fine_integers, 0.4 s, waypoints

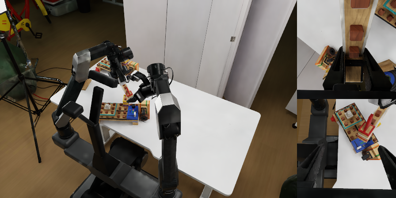R 203 -31 286, 1 76 -65, 100 -1 0, 93. L 328 151 205, 23 -1 -97, -80 56 -19, 31. Camera -457 -517 1042, 61 38 -69, 53 -85 0
20257,-3121,28575,-17137,-17026,-7950,9343,32842,15123,20509,-13731,25964,-1680,3113

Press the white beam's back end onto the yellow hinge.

20030,-3624,27498,-17239,-16919,-7891,9314,31950,13703,18184,-9907,27798,-680,0
